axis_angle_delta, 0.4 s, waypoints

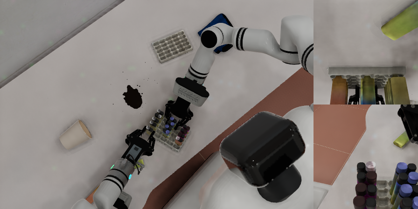R 261 -35 20, -16 63 -76, 97 25 0, 26. L 286 50 75, 24 -81 -53, 96 27 2, 21. Camera 117 178 1203, 18 -18 -97, -70 -71 0

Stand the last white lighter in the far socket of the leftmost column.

right position: 0.0 0.0 0.0; rotation: -0.84 -0.53 0.08 0.4; gripper: 2.6
left position: 0.0 -0.5 -0.5; rotation: -0.32 -0.49 -0.81 0.4; gripper: 0.0
